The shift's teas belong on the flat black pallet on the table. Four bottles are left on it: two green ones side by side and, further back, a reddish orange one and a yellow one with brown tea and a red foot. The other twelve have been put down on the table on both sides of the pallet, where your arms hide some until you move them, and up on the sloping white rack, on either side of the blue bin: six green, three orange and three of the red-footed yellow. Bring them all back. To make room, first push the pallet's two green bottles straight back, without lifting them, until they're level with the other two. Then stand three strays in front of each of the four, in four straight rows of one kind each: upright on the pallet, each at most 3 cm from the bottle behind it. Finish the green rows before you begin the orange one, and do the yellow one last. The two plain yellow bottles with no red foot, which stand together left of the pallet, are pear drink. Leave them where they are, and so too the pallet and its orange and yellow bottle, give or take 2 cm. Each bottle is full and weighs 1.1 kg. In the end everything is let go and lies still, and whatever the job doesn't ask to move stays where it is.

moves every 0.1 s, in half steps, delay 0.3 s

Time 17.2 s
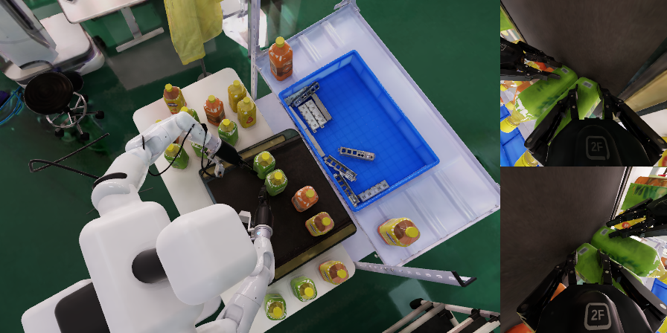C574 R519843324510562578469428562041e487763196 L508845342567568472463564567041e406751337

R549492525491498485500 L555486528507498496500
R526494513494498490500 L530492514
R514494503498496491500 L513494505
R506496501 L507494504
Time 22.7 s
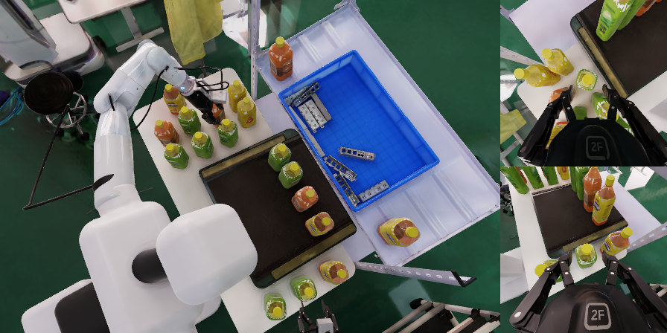C574 R555800211496571570600500506065e524693153 L471800390541591495489499401066e395711360

L518534494
L523554491500500500492
L523566489500500500492e510524494
L517560492500500500486e509520496
L510546494500500500490
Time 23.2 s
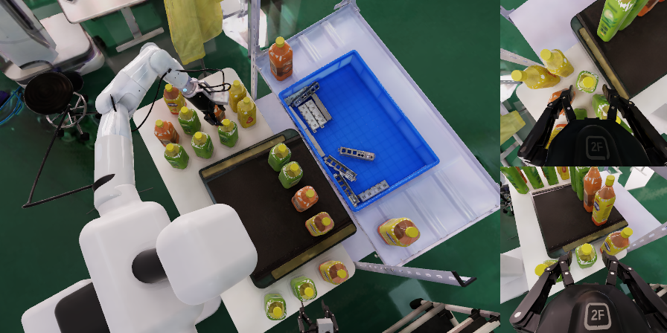C574 R555800211496571570600500506065e524693153 L473802390541591495490500401066e395713360

L505522497500500500460
L501510496500500502460
L500502500500500500460
L500502500500500500470
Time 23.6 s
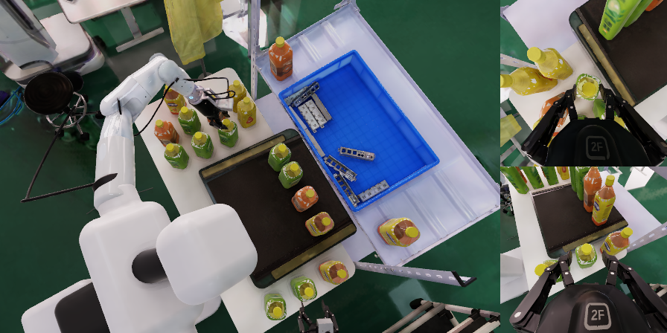C574 R555800211496571570600500506065e524693153 L477813389542591496490500400052e397717359

L500502500500500500470
L500502500500500500470
hold
hold
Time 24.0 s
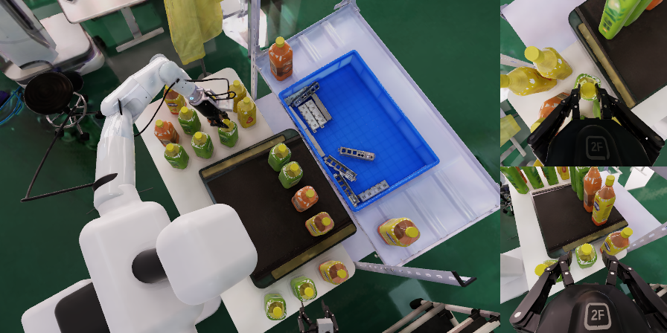C574 R555800211496571570600500506065e524693153 L477814389541591496490500400031e397717359

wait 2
L500484500
L500466500
L507438496500508500490
L527414501501512496490
L545412493502516492490
L554420481502520492490
L562440460501524494490
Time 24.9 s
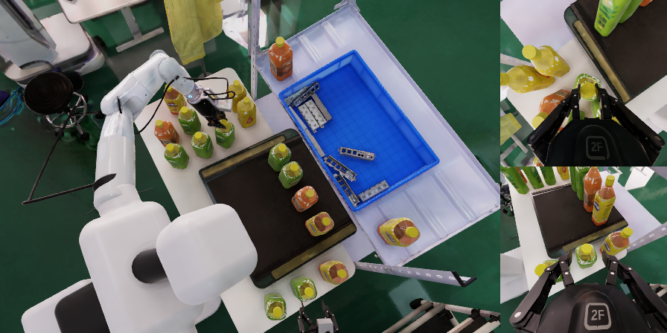C574 R555800211496571570600500506065e524693153 L474811387538592494488498401031e398715360

L569450445501526494490e543474511
L585462425500532494490e549476508
L591466416500534494490
L599472410500534494490
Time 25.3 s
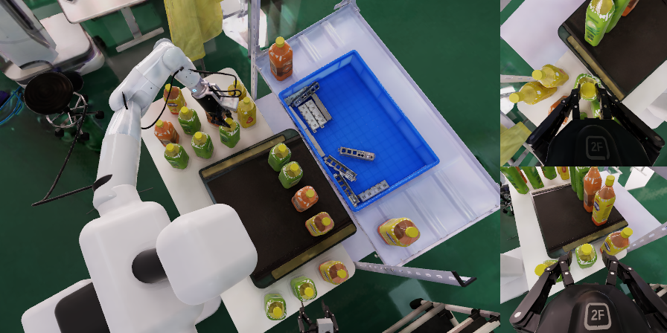C574 R555800211496571570600500506065e524693153 L481798381537592488472499404031e407712362

L599482401500536494490
L590490405501534496490e574488494
L582494411499530496490e568482492
L571494431500524494490
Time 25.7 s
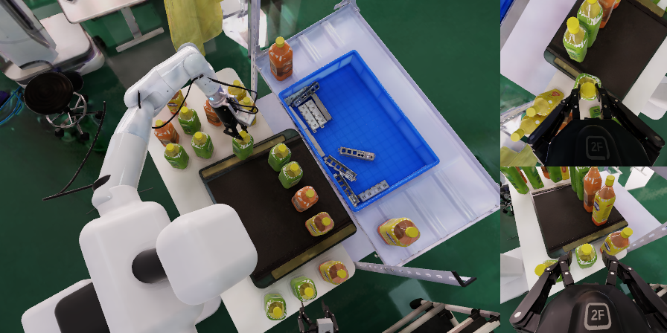C574 R555800211496571570600500506065e524693153 L496795364534592479451499413031e419710362

L563498446500518494490
L542508463499512496490
L526516480499506498490
L517518492e500492502
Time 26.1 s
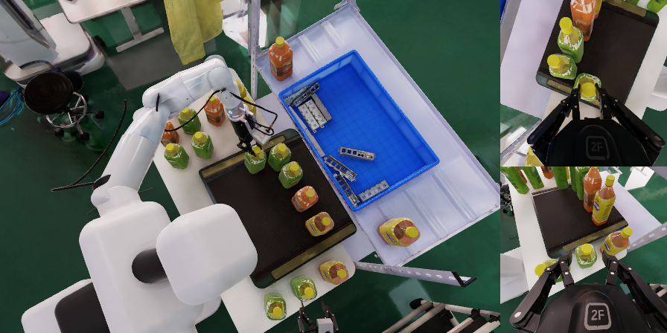C574 R555800211496571570600500506065e524693153 L509797348530592473435499424031e432709361

L510516494e493490504
L511504499
L516500504
L513496499
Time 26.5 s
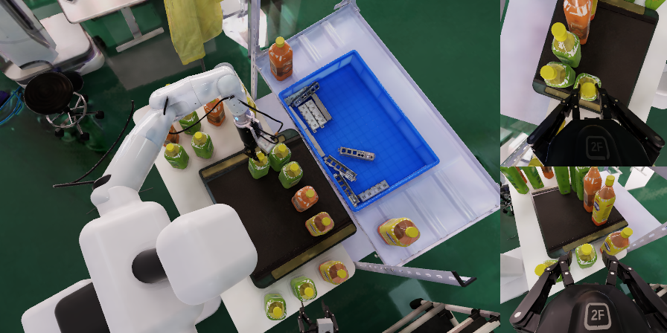C574 R555800211496571570600500506065e524693153 L512803344528592472432498427031e436710359

L509494496
L509494496
L509494496
L509494496
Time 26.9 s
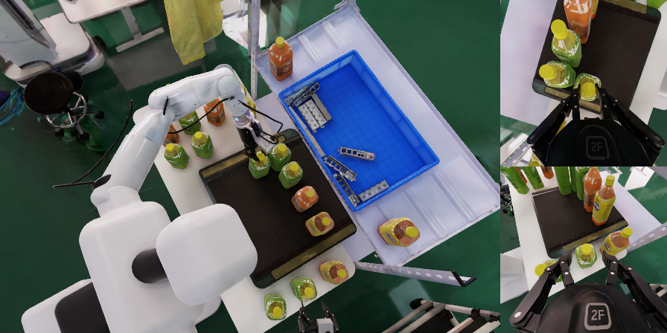C574 R555800211496571570600500506065e524693153 L512804345529592472432499427031e435709359

L509494496
L509494496
L507494498
L504494499
L502494499
L502496500
hold
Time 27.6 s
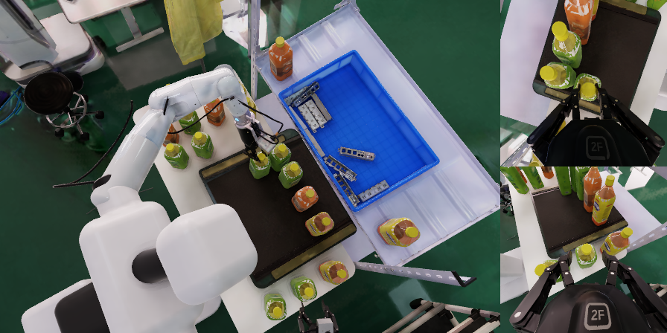C574 R555800211496571570600500506065e524693153 L513804344529591472432499426031e435710359

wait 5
Re483508477
Re468518457
R501502494e472518464
R499506487
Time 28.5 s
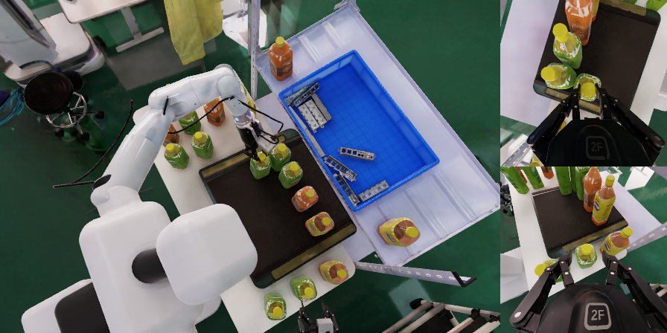C574 R555800211496571570600500506065e524693153 L513803344530591471432499427031e435709359

R497514479495504503500
R497518472495506505500
R499512479497506503500
R497506487
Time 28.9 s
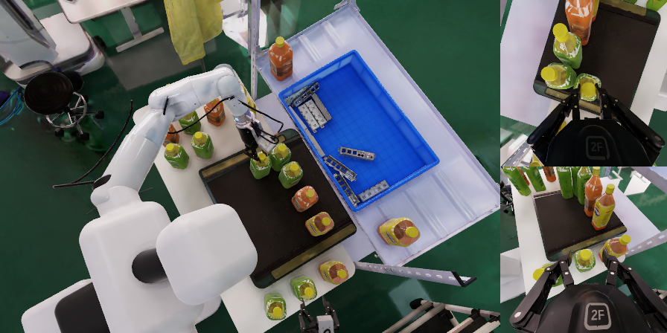C574 R555798215495569572600498509065e521695148 L513803344530591471432499427031e435709359

R500504494
R499502498
hold
hold
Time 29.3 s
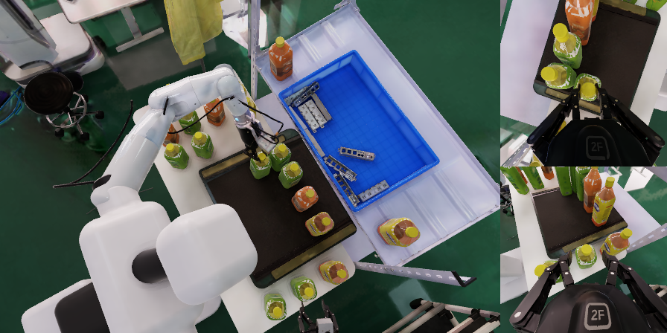C574 R555800212496570571600499507065e519696147 L513803344530591471432499427031e435709359

hold
hold
hold
hold
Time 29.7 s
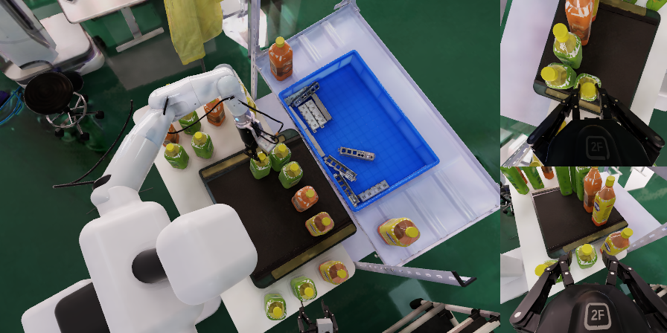C574 R554800212496571571600500506065e519696147 L513803344530591471432499427031e435709359

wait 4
R501516511 L500502500500500500536
R502530523 L500504500500500500536
R502544533500498500493 L498506501502500500531
R500552539500498500493 L489512501501500502512
R498546531500500500486e521520532 L489514503
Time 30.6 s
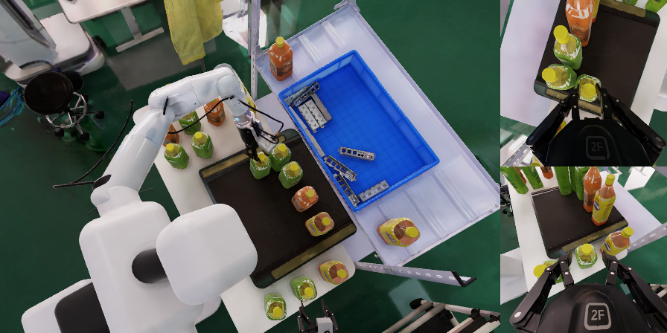C574 R555802213496571571600500506065e520697148 L514802344531591471432500426044e435709359

R498534522500500500490e517512529 L487514503
R501516513500500500460 L489512501e497490503
R502504507500500498460 L491510502e497488503
R500502500500500500460 L499502506
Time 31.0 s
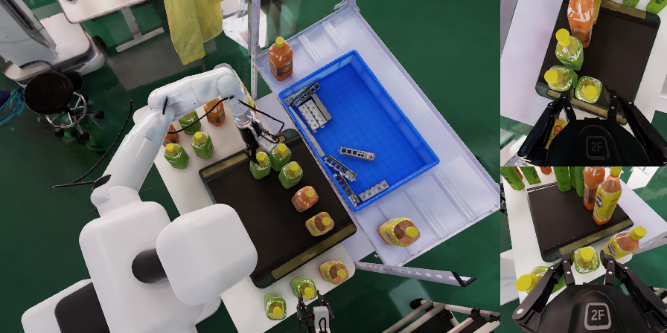C574 R554812219495571570600500507054e523702153 L515802344531590471432500426066e435709360

R500502500500500500470 L500500502
R500502500500500500470 L496502499
R500502500500500500470 L497502497
hold
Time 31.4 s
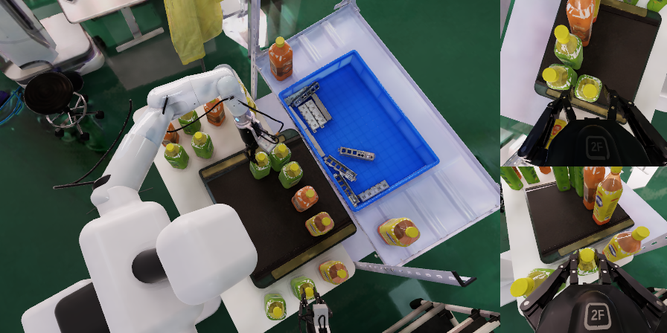C574 R555813220496571571600500506030e524703154 L514803344531591472432500426066e435708360

hold
hold
hold
R500482500 L495478505
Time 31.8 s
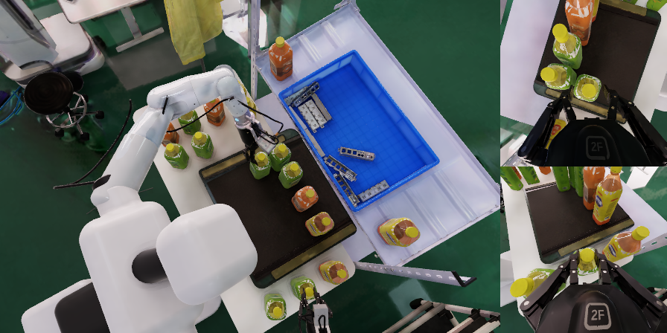C574 R555813220496571571600500506030e524703154 L513803344530591472432500427066e435708360

R500464500 L491456510
R506434501 L473456518502512500500
R519410513504498499490 L455466524503522503500
R521414530505496497490e511442513 L428482533505534505500
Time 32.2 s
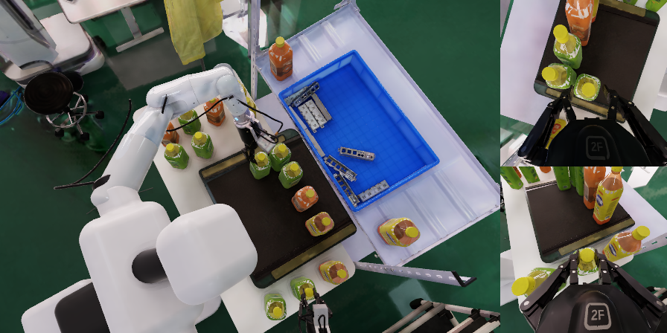C574 R554812219495572569600500507030e524701154 L513801345530591472432499427066e434707360

R511428538505494497490e512446519 L414490538507546506500e516458500
R496442565506494500490 L405498540508550508500e517460498
R492448589506494500490 L407498542511552507500
R480458612506492500490 L405502540509552504500
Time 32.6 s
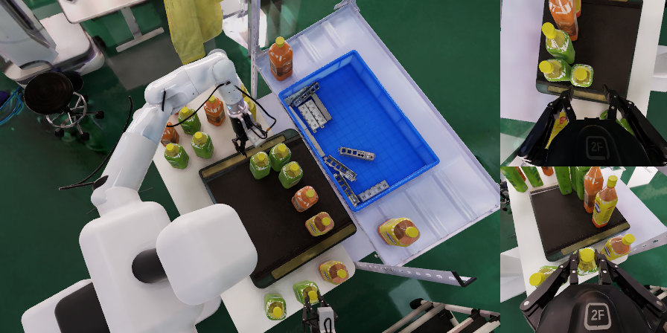C574 R555800219494573568600500509030e524690153 L501796350522592469417501444066e435701361

R475468626504490499490 L405504542510552502500
R470474635504490499490 L404504546510552502500
R469478639504490499490 L402504543508552502500
R470478643504492499490 L404504546506552501500
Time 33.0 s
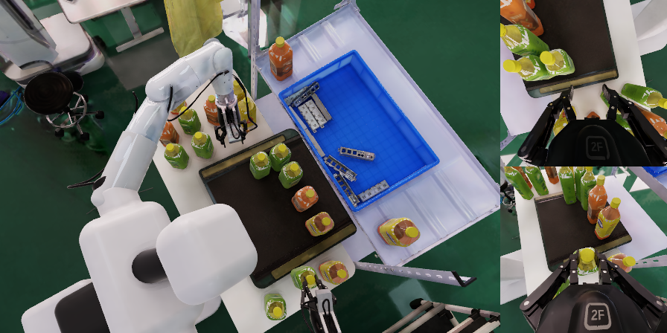C574 R552794235490572568599500514030e527682159 L481797358506595470402500481066e437694361

R468480644504492499490 L404506546504554499500
R464482642506492500490 L413506542502548500500
R463484639506492501490 L417506541502542500500
R459488638503492503490e515496603 L441502530500530500500
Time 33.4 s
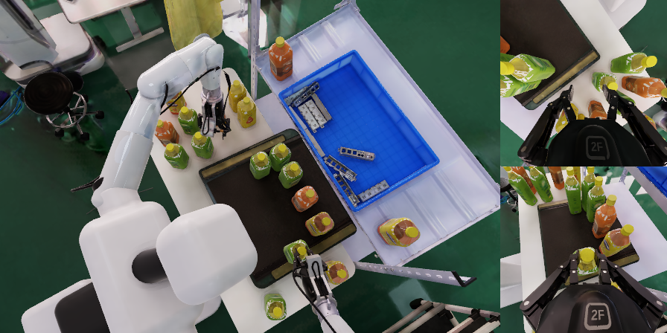C574 R546794257486573567598500520030e531677170 L463798366496597474401500517066e433690362

R457486640504494501490e509496605 L457502522500522500500
R457486640 L479500511500510502500
R455488637504498501490 L491500504
R455492631
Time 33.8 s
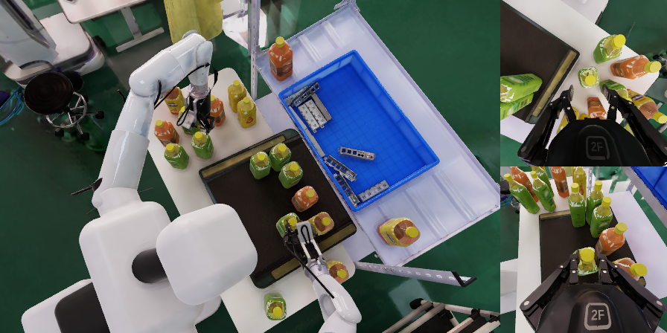C574 R539794283482572567597500526030e535677188 L448799374488597478412500548066e428689363

R458492626 Le500484500
R469496606 Le500482500
R475500591 L503498505
R484508562
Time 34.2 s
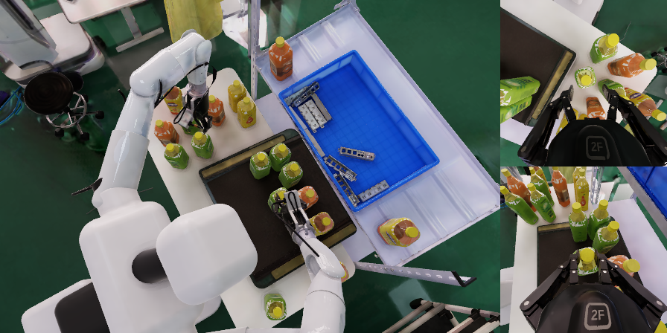C574 R530794309481572567596500527030e535678208 L445799376487597478414500551066e428689363

R490512541
R497512522 L496500499
R500510516 Le498484500
R502504515 Le498482500
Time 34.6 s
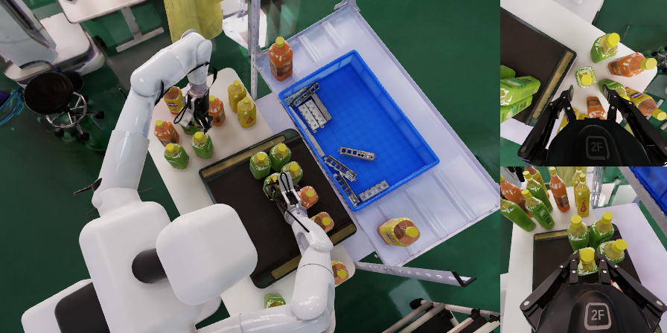C574 R525797325481572567596499528030e532682222 L445799376487597478414500551066e429687363

R500500515
R499494512
R500494508
R500494506
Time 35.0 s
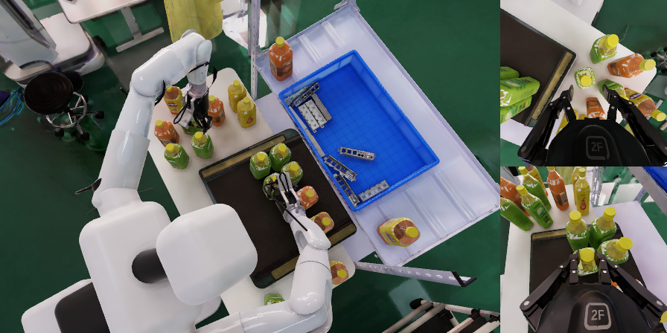C574 R525803327481572567596500527030e531687224 L445799375487597478414500551066e429686363

R501494504
R501494504
R501494504
R499494504
